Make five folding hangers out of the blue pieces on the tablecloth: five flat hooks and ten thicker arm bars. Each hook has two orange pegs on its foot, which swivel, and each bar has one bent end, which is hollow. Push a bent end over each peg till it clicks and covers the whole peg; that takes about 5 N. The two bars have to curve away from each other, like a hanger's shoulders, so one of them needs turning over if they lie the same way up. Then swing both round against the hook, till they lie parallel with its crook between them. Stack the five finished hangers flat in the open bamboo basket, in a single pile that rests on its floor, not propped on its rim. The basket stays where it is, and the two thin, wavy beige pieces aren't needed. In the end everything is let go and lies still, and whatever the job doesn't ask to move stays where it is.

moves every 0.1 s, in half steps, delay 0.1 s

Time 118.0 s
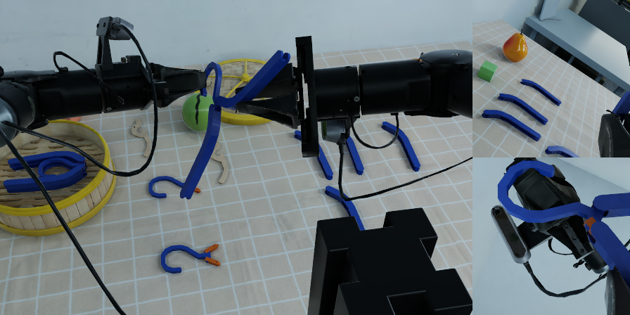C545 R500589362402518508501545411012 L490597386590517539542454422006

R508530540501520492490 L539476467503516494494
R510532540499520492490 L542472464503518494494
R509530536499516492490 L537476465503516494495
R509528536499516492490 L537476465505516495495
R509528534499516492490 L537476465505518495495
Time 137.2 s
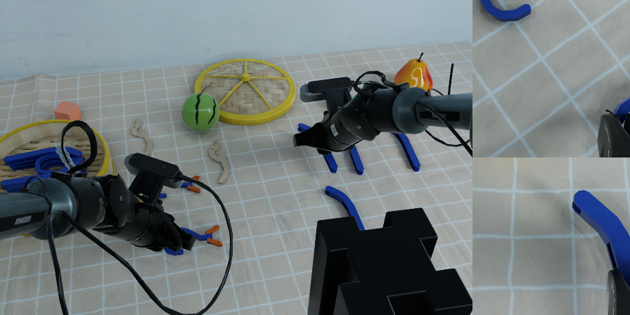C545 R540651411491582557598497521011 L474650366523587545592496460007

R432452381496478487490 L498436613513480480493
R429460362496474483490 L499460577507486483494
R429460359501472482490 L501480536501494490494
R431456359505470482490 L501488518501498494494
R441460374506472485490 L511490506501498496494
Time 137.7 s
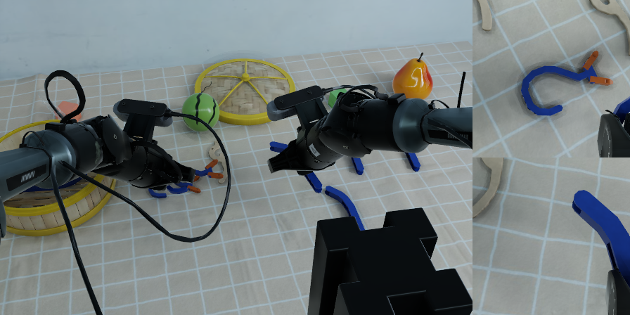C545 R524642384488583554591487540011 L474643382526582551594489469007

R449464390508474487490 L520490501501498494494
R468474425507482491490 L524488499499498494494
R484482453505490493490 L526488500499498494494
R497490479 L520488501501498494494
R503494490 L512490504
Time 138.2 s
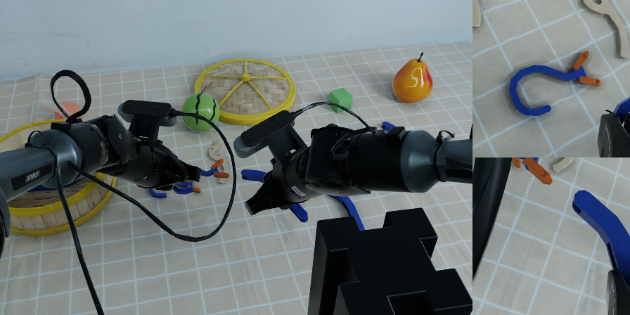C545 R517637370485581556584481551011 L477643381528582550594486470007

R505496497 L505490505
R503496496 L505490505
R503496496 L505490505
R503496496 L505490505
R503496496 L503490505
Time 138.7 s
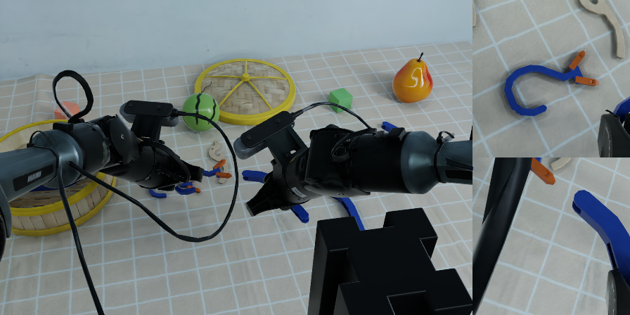C545 R517637369486582556584480551011 L477643381528582550594486470007

R502496498 L503490505
L501492504
L501492504
L500494502
L500496502
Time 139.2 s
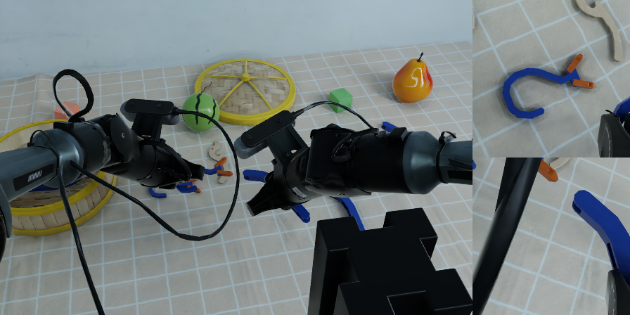C545 R517636369486581556584480551011 L477642381529581551594485470007

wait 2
L506496499
L512496500502502500494
L516494498
L516494498504506503494
L510494499
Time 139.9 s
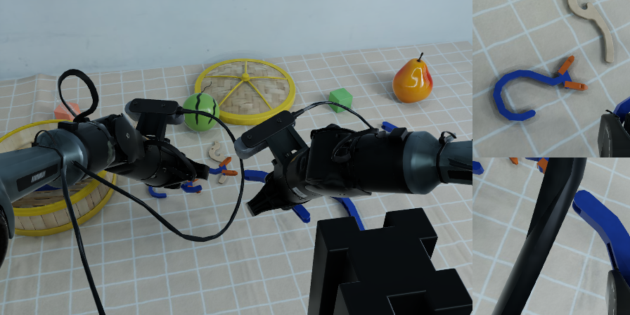C545 R517636369486581556584480551011 L480641381530581550594485469007

L506496501
L502496502
L500496502
hold
hold
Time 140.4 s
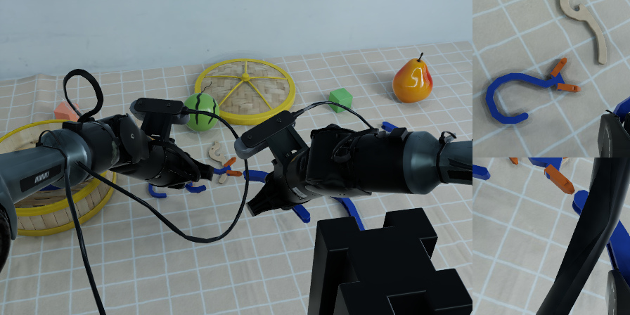C545 R517636369486581556584480551011 L481641381530581550594485468007

hold
hold
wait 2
L500500498
L503502494498500498494
L505504495
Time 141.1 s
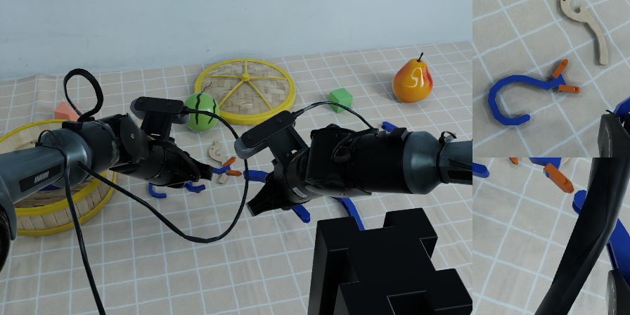C545 R517636369486581556584480551011 L481641381530581551593486467007

L509506493
L511506492
L511506492
L509506493
L507506495498500498494
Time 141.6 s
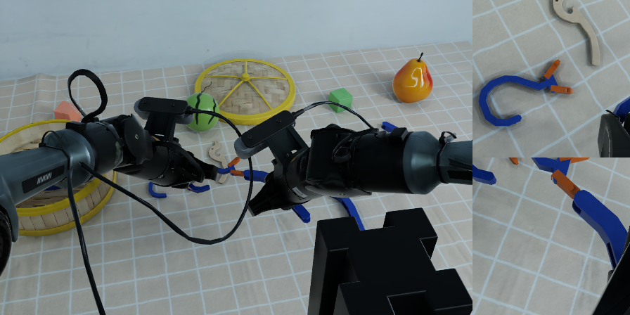C545 R517636369486581556584480551011 L483640381530581551593485467007

L507506495
L509504493
L511506494
L511506494
L509506493496500497494
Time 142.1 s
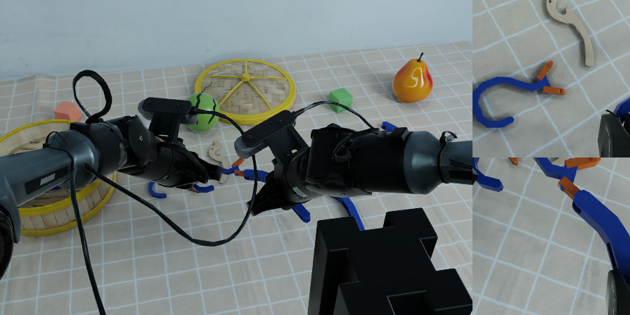C545 R517636369486581556584480551011 L485640380531580551593485467007

L511506494
R492502503 L507506493
R483504506498502500490 L505506495
R473500504499500504490 L511504492496502497494
R465494501501496506490 L520504487496504497494
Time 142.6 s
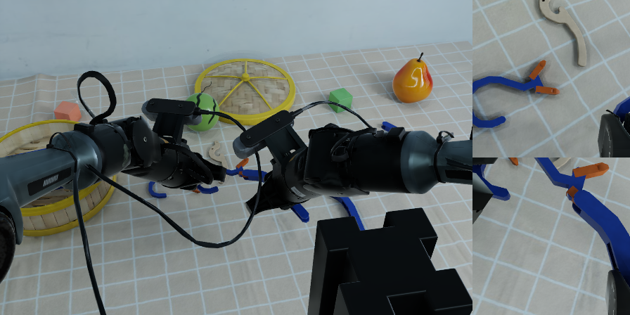C545 R517636369486581556584479550011 L486640380532580551593484467007

R458490496503494510490 L531502482496508497494
R448486495504490513490 L540502477495508495494
R442484494504488515490 L546502474495510495494
R448484497504488513490 L538502477494508497494
R448484497504486513490 L535502479494508497494
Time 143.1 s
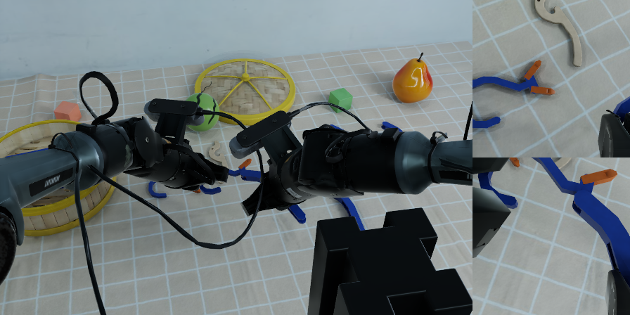C545 R516636369487582556585480549011 L487640379533580550593483466006

R448484497504486515490 L535502479494508497494
R448484497504486515490 L535502479496510497494
R448484497504486513490 L535502479496510497494
R448484497504486513490 L535502479494508497494
R448484497504486513490 L535502479494508497494
R448484497504486515490 L535502479494508497494
R460488498503490510490 L525504483496506497494
R472492500501494506490 L514504488496504499494
R482494501501496504490 L505506493496502499494
R492498501500498502490 L496508497498500500495
R494498501 L494508497
R496500501500500500490 L490508499
R496500501 L492508499
R496500501 L494508497
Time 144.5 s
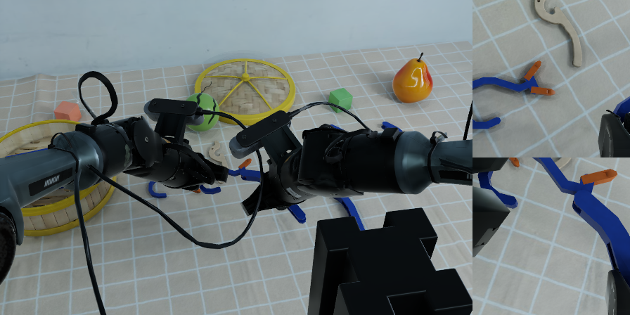C545 R516636369487582556585480549011 L487640380533580550593483466006

L496508497
L496508497
L494508497
L496508497
L497508495
L497508495
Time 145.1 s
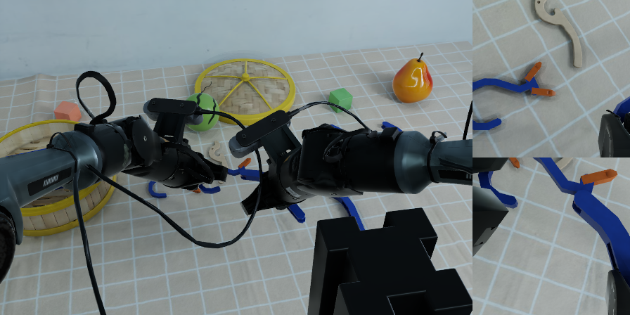C545 R516636369487582556585480549011 L487640380533580551592483466006

L499508496
L499508496
L499508496
L499506496
L501506496
L500504498
L500504498
L500504498
L500504498
L500504498
hold
R498498500500500502521
R498498502500500502521 L502502498
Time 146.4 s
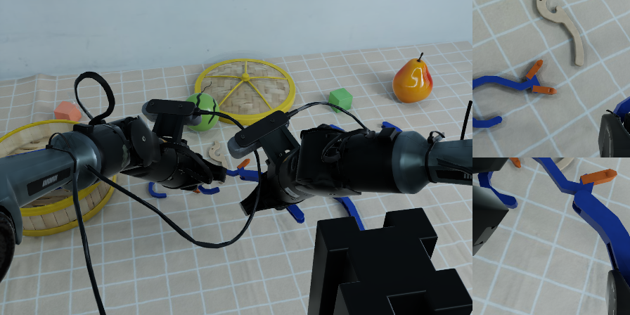C545 R515637369487582556585480549013 L486640379533580550593483466006

R498498502500500500516
hold
R501488490 L499494504
R505478482 L499496504
R525468479496506497500 L500496502
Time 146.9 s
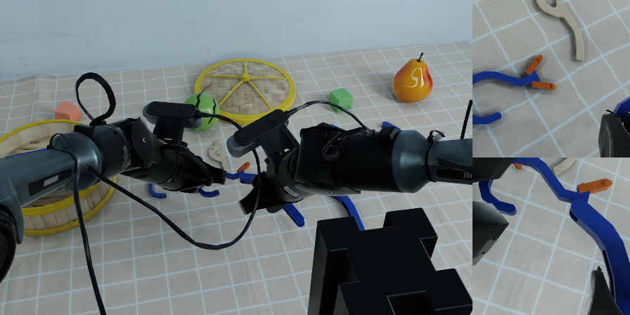C545 R515636369487582556585480549031 L486641379533581549592483466006

R545462480492510497500 L500496502
R589480501479520493500 L500494502502498500495
R623502518469530490500 L500494500500496498495
R647530533453538487500 L503484490497490490495
R652548536443544490500 L509476483494484483495
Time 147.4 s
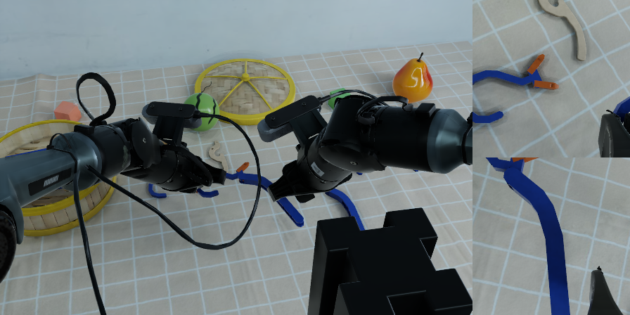C545 R533633370500590543591482538031 L486641379533581549593482467006

R615574533433542502500 L516456462487472466495
R579598528426542512500 L522440445481462451495
R536580515445528514500 L531422422471452433495
R514552504466516513500 L537410408463446422495
R502522498485506508500 L543400397454444411495
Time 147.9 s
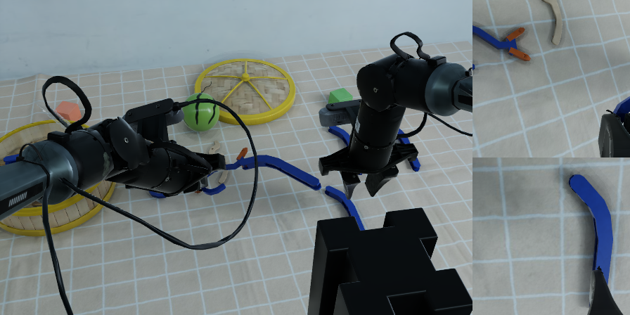C545 R550648376503600505598496518031 L488631370542576550589455493006

R498506500493502503500 L546394391449446406495
L547392387441450403495
L547390385438454400495
L547388385434460400495
L545388385432466399495
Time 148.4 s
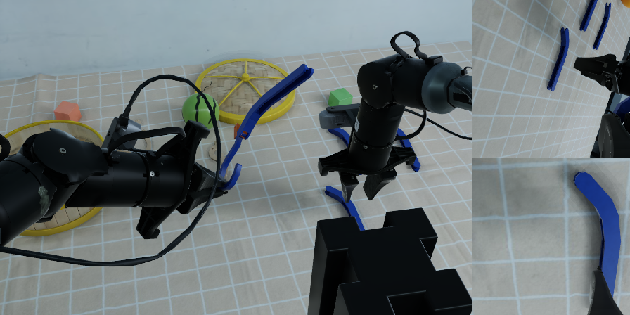C545 R550649376501600501598499518031 L497607346570554547530418549006

L545388385429476403495
L545390387429482405495
L539400399436490414495
L533412410442496423495
L526430431456500441495
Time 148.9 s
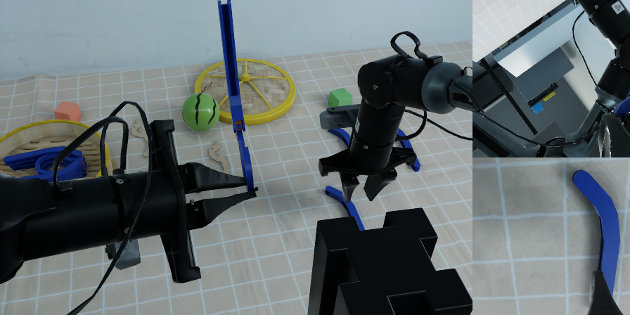C545 R550649375501600500598499517031 L505587326587524543475448581006

L520446444466502457495
L511464465478502473495
L505478480486502484495
L503486490493500491495
L503490492497500493495
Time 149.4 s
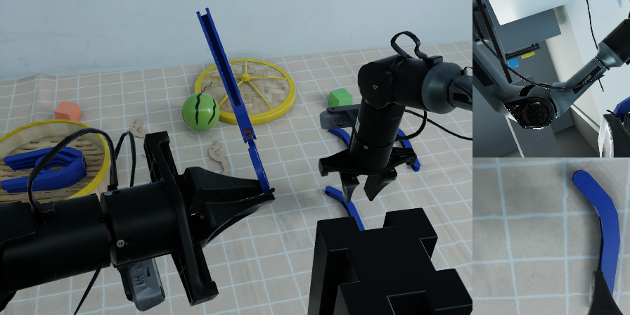C545 R550649375501600500598499517031 L508581319591514539467466588006

L501492494
L501492496
L501492496
L501492496
L501494496
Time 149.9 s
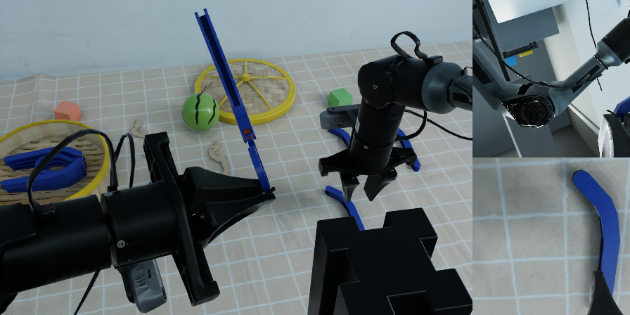C545 R550649375501600500598499517031 L508580319591513540466467588006

L501496496
hold
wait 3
R500516500
R500530500502502502500
R502552498
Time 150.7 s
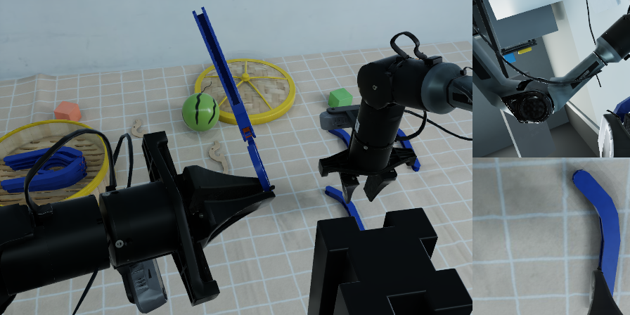C545 R550650375501600500599499517031 L507580319591512540466468588006

R502570498
R502562498
R500546500
R500524500
R500512500
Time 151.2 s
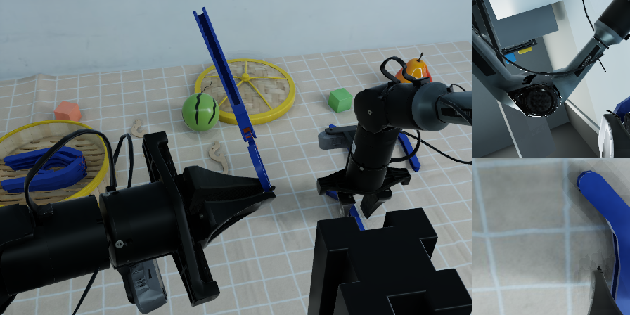C545 R550660375501600500599499516031 L508580319591512540466468588006

R500506498
R503506496
R503506496
R500504498
hold
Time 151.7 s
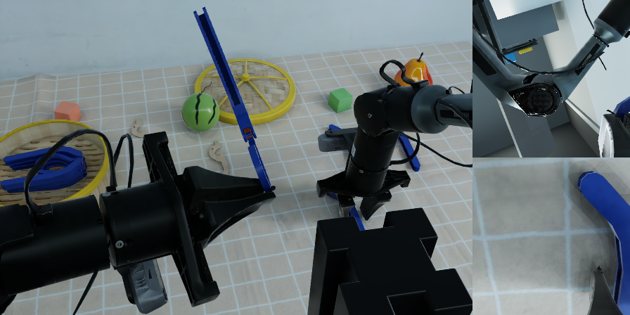C545 R550661375501600500599499516031 L508580319591512540466468588006

hold
hold
hold
R500500500500500500468
R500500500500500500468
R500500500500500500482
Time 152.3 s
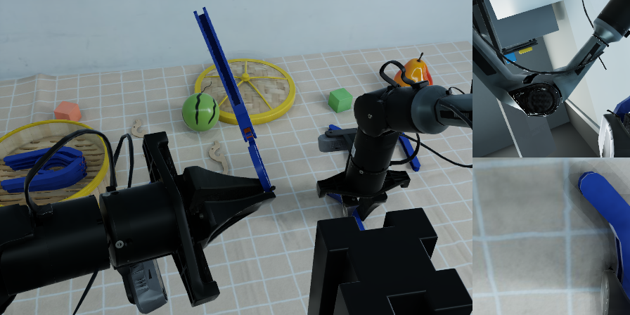C545 R550661375501600500599499516011 L508580319591512540466468588006

R500500500500500500489
R500500500500500500489
R500500500500500500489
R500480498 L500500498502514500495
R500462498 L502500498504526503495
R497438495499496504490 L503498496504540501495
R492418497499492508490 L502496498502548498495
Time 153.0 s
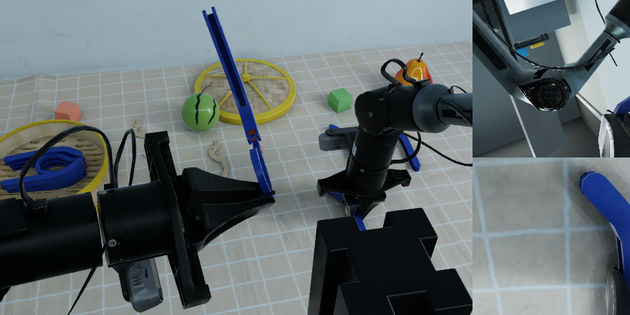C545 R550658374500600500599500516011 L508579317595512529476467592006

R479418489501478520490 L502498498504536501495
R471424480501464533490 L500500500504520501495
R455418465509444552490 L499502504504506503495
R442412451513430565490 L499500508
R431402444528420573490 L499502510
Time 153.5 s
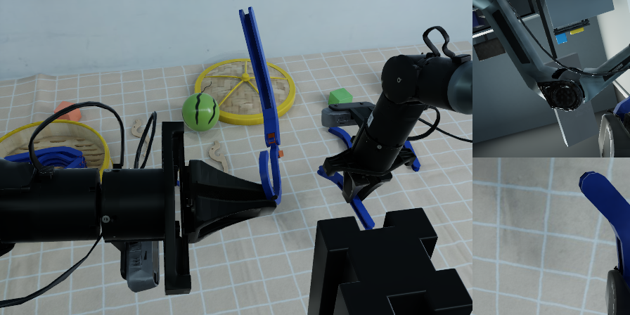C545 R544643370474597499588524541011 L509579316599511513491468594006

R425394443540418576490 L499502510
R423390442554422576490 L499502508
R423386442564426576490 L499500506
R425388443576434574490
R427388443583440571490
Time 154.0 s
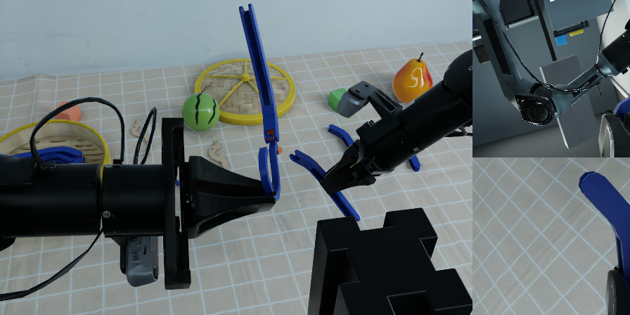C545 R529622359428569503536534587011 L508579318598512513491467594006

R436398450580454562490
R445408458573464553490
R457424460553474538490
R463436460538480528490
R473452464519488519490
